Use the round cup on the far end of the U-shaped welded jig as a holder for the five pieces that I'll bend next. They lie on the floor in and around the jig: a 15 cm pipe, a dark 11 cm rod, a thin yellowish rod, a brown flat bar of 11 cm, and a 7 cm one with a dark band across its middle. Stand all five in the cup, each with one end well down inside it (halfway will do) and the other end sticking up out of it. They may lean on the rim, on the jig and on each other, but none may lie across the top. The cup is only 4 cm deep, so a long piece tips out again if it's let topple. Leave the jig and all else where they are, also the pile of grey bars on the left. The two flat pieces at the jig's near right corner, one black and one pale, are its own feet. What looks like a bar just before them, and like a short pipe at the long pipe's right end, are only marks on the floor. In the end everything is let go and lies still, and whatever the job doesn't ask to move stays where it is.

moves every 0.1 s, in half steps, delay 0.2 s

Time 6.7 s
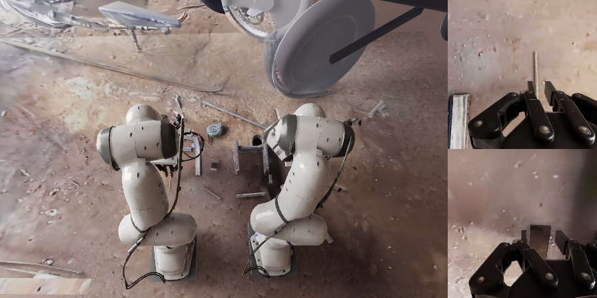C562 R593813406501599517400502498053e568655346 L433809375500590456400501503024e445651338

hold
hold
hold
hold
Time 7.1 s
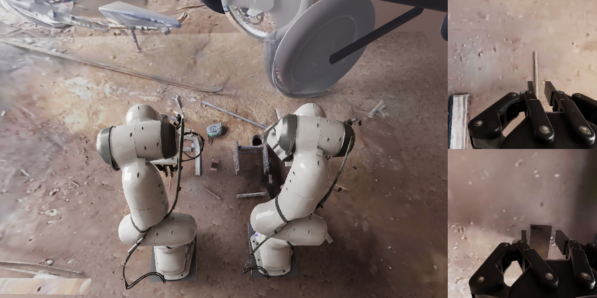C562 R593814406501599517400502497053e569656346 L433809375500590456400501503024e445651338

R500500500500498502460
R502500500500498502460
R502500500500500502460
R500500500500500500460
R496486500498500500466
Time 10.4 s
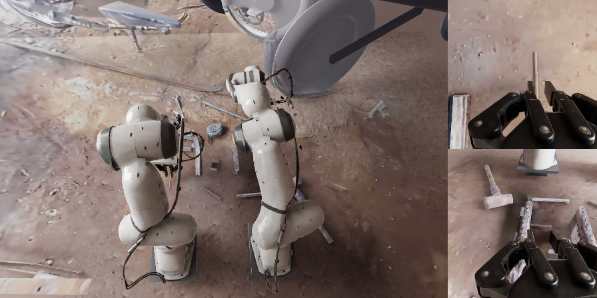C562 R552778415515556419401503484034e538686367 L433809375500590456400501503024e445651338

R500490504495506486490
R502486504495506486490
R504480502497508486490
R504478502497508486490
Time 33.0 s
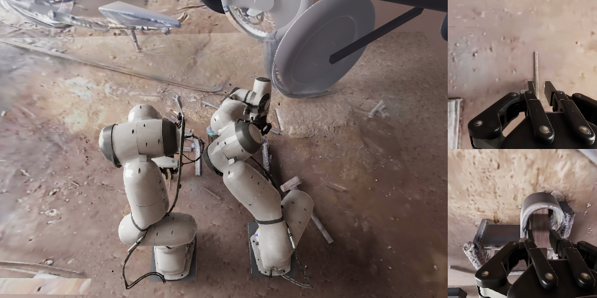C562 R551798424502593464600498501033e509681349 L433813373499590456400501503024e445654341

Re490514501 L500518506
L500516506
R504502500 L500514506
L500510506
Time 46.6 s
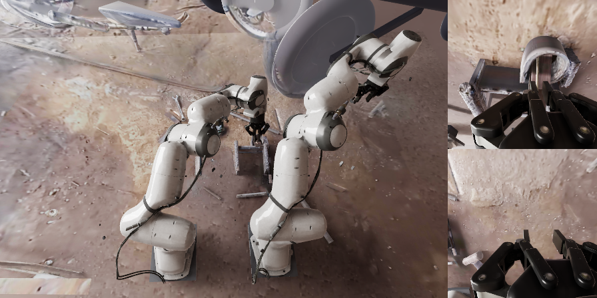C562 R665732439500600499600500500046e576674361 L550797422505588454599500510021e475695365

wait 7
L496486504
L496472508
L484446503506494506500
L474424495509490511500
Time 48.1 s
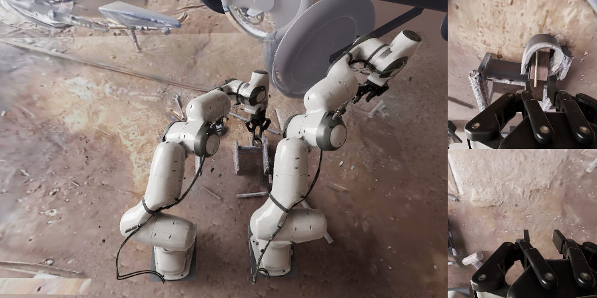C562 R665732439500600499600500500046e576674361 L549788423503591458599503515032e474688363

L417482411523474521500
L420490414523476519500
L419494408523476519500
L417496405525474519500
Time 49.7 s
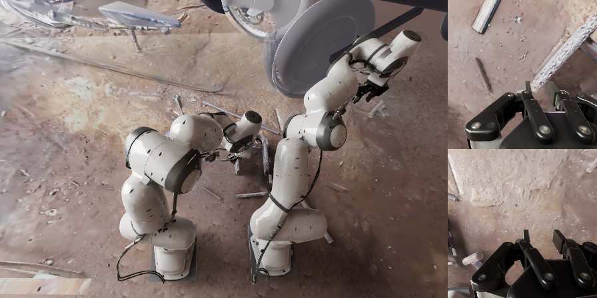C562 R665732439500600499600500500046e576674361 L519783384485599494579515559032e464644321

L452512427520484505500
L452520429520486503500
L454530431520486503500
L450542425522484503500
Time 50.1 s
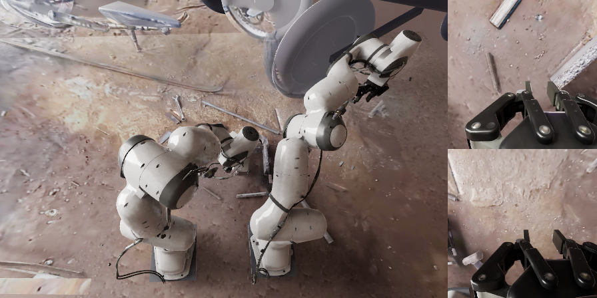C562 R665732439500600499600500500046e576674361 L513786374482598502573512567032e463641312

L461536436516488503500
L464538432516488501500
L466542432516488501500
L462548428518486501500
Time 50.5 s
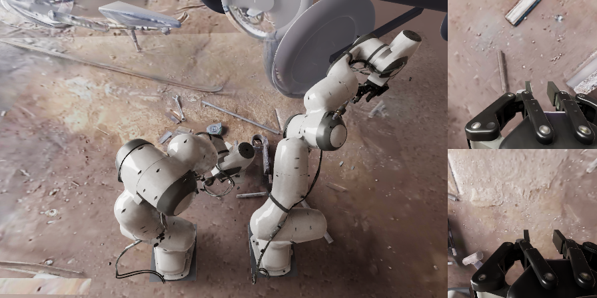C562 R665732439500600499600500500046e576674361 L506792366479597508568508573032e462640309

L471540434514488501500
L477542439510490499500
L485542445508492496500
L489544449508492496500
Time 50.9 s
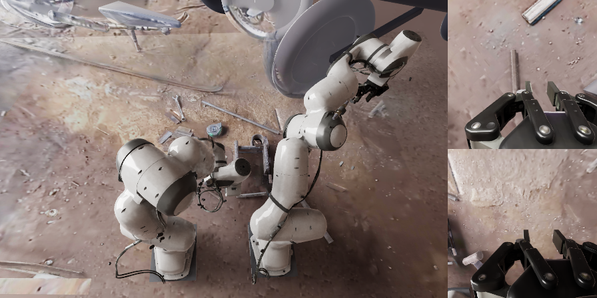C562 R665732439500600499600500500046e576674361 L500798359476596516563503577032e463640310

L490542453504492496500
L494536458502494496500
L496532462500494496500
L500522468
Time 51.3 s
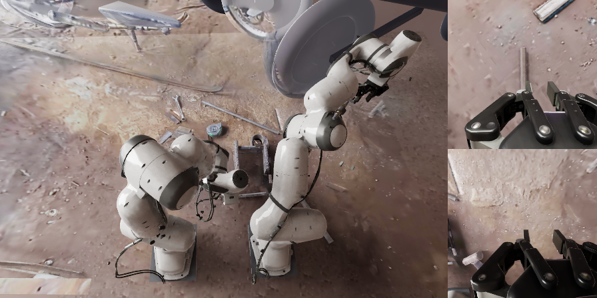C562 R665732439500600499600500500046e576674361 L497803354475595520561499579032e464641313

L502520470
L503520472
L503520474500498496500
L505524472
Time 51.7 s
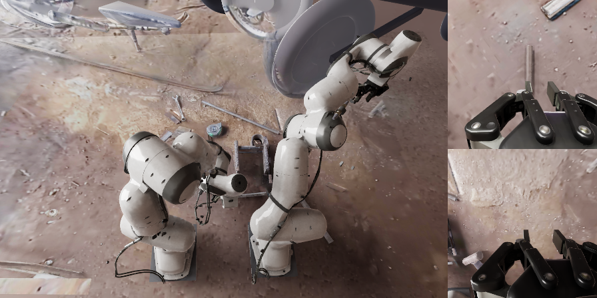C562 R665732439500600499600500500046e576674361 L496805352474594521559498581032e464643317

L505522474
L507518476
L509512480
L511508485
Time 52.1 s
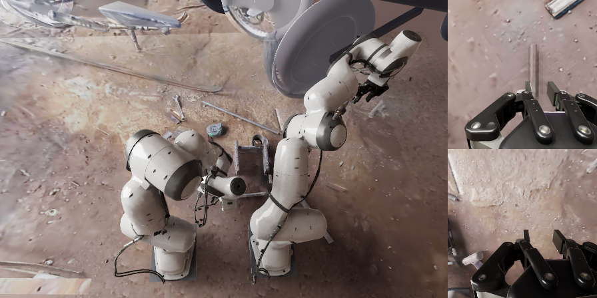C562 R665732439500600499600500500046e576674361 L495808351475594522559497581032e465643319

L513506485
L511506485
L511506485
L511506487
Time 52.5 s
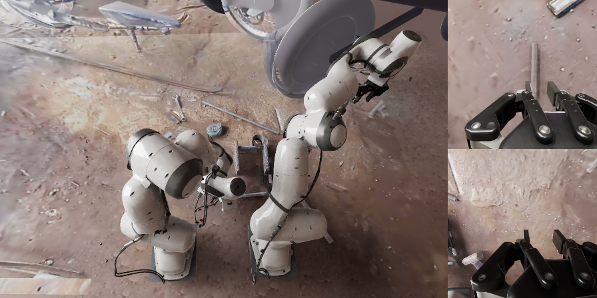C562 R665732439500600499600500500046e576674361 L495808350475594522558497581032e465644320

L507504488
L504502494
hold
hold
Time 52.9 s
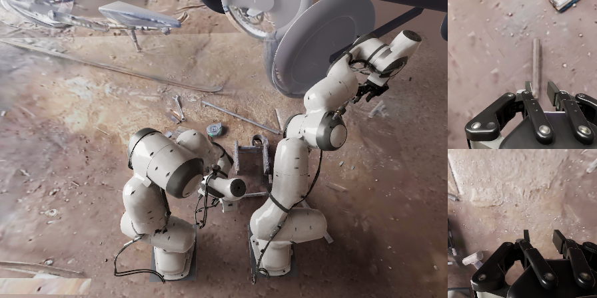C562 R665732439500600499600500500046e576674361 L496809349476595521558497581032e466644320

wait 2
L500510500
L502518500
L500526500
L500528502
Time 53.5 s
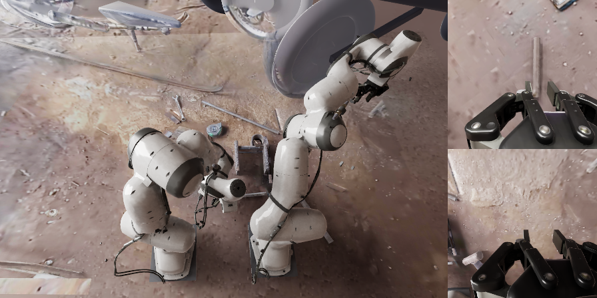C562 R665732439500600499600500500046e576674361 L496809348476595521559497581032e466645321

L498528504498496502500
L498528504
L496526506
L496526506
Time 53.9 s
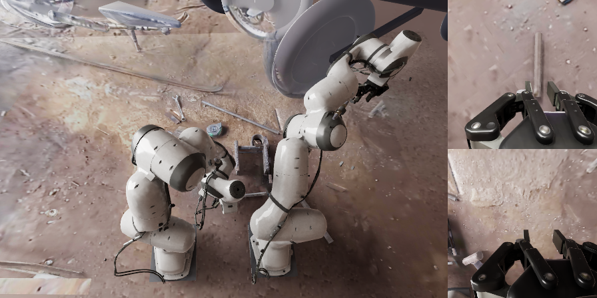C562 R665732439500600499600500500046e576674361 L497813348477595521558496581032e467647325

L496520506
L496512506
L494506506
L494504508
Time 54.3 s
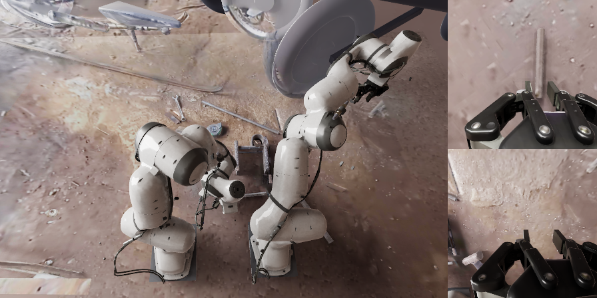C562 R665732439500600499600500500046e576674361 L497816348477596519558497582032e468649329

L492502508504500504500
L492502508504500504500
L494502506
L496500504
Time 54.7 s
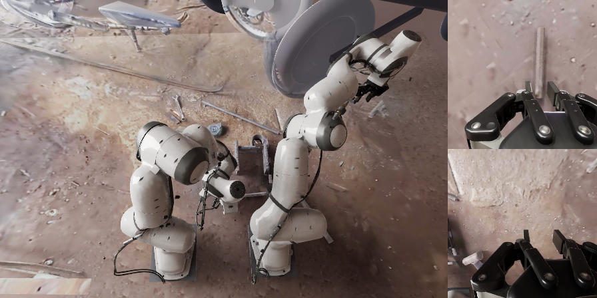C562 R665732439500600499600500500046e576674361 L497816348477595520558497582032e469649330

hold
hold
hold
hold
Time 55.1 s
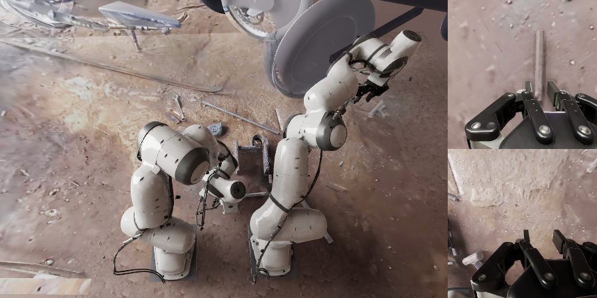C562 R665732439500600499600500500046e576674361 L497816349476595521558497582032e469649330

L500500500500500500468
L500500500500500500468
L500500500500500500473
L500500500500500500483
L500500500500500500489
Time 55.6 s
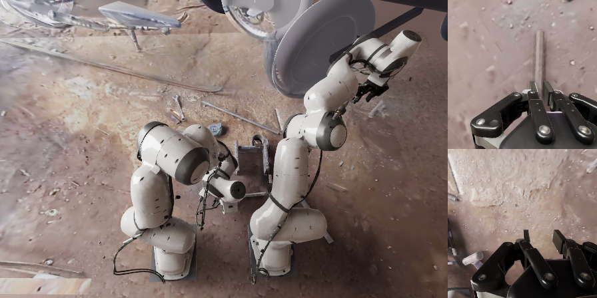C562 R665732439500600499600500500046e576674361 L496816349476595521558497582015e469649330

L500500500500500500489
L500500500500500500489
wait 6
L502488502498502500490
L506476506
L517448525492504496490
L528420544488508493490
L540394568483512487490
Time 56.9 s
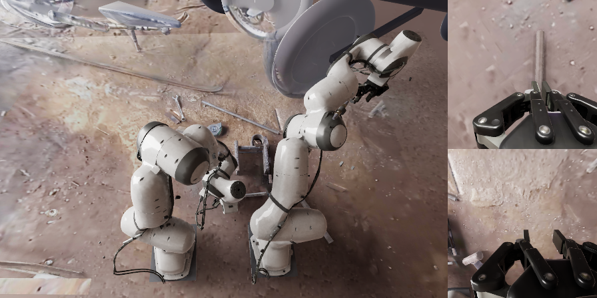C562 R665732439500600499600500500046e576674361 L497816349476595520557497582012e469649330

L545378589481516483490
L545372599481518479490
L547370601479520479490e472462392
L553372605477522477490
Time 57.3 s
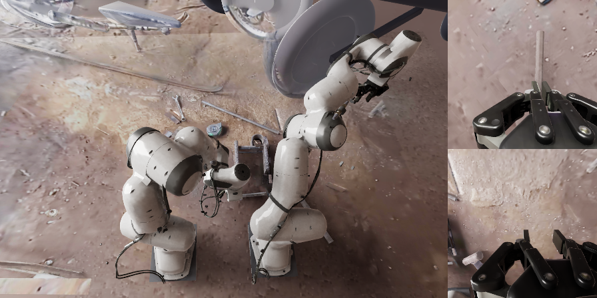C562 R665732439500600499600500500046e576674361 L504805357480597510559504580012e465644320

L554376607475524477490
L555396599477522479490
L551418587477520479490
L548436577475518481490
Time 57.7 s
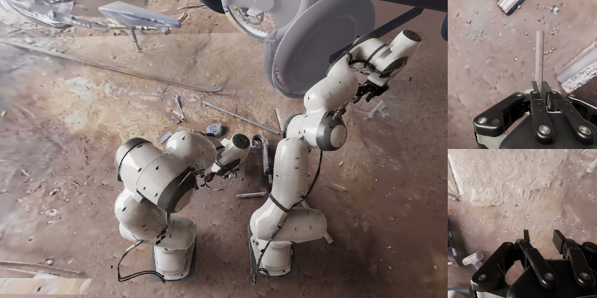C562 R665732439500600499600500500046e576674361 L512788371491600501566505575012e462640311

L533462554481514485490
L535468556479512483490
L539466558477514479490
L546458569475514477490
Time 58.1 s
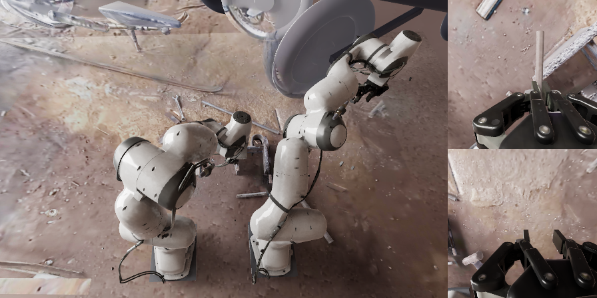C562 R665732439500600499600500500046e576674361 L519778382498600493572506569012e461641313

L552454577473516473490
L558456581472516470490
L554462575472516470490
L560472577470518466490
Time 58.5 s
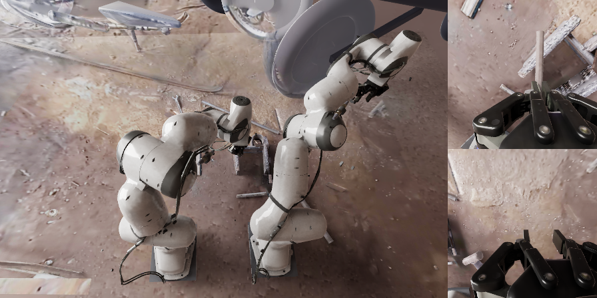C562 R665732439500600499600500500046e576674361 L525772390505598483577507563012e461643320

L566478580468518462490
L555484565474514467490
L559492565474516463490
L565494566472516458490
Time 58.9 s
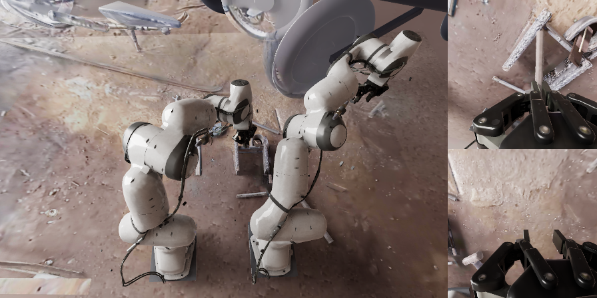C562 R665732439500600499600500500046e576674361 L533768399515594470582505556012e461649332

L573496566468518452490
L574498568467518448490
L574506568467518446490
L571510564469516446490
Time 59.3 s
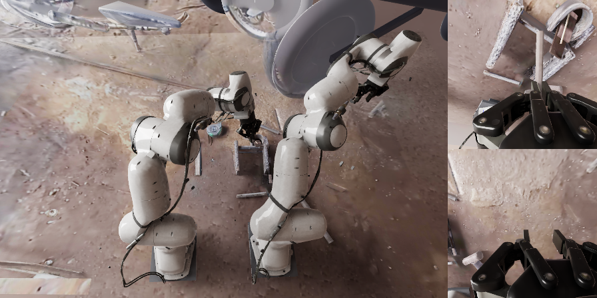C562 R665732439500600499600500500046e576674361 L541768405525587457587499549012e461659346

L555504553476510455490
L544508546482506461490
L534506540486504467490
L528502536490504469490
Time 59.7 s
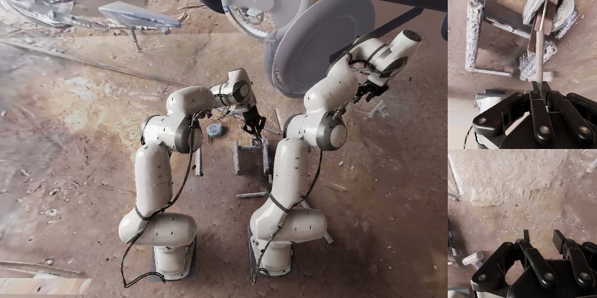C562 R665732439500600499600500500046e576674361 L550773411536575444590489543012e461674359

L522500531491502474490
L518498529491502476490
L515496525493500478490
L511496525495500480490
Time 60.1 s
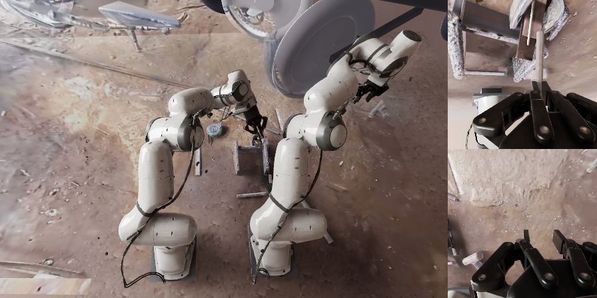C562 R665732439500600499600500500046e576674361 L553776413540568439590484541012e462683364

L511498523495500482490
L509498521497500484490
L507494520497500486490
L505490518499498486490
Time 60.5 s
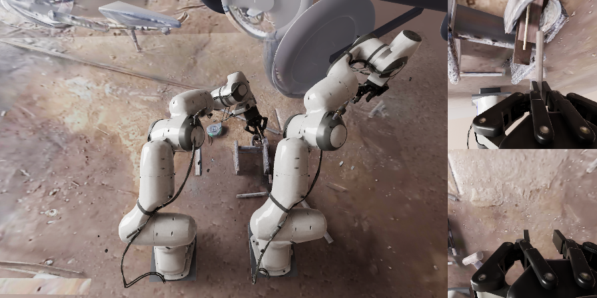C562 R665732439500600499600500500046e576674361 L554779414542565437589481541012e462688366

L505486518499498488490
L503482518499498488490
L503482518501498488490
L501482518501498488490
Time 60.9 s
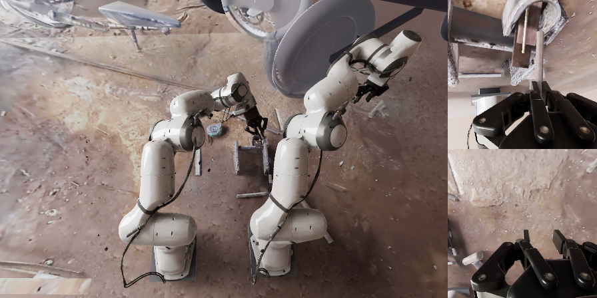C562 R665732439500600499600500500046e576674361 L555780414543564437589480541012e462690367

L499484514499498490490
L495490510498498494490
L494496506
L496500502
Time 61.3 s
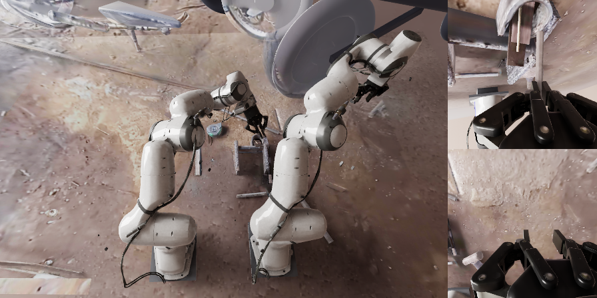C562 R665732439500600499600500500046e576674361 L556778416546563437588477541012e462690367

hold
hold
hold
hold
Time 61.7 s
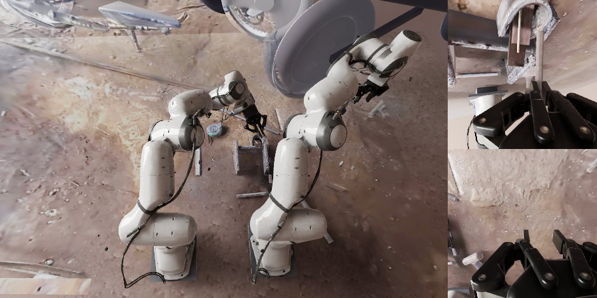C562 R665732439500600499600500500046e576674361 L555778417547562437588476542012e461691368

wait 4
L502518498
L506536498
L506536498
L510538503
L513536511
L513538515506500500490
L511540517508502500490
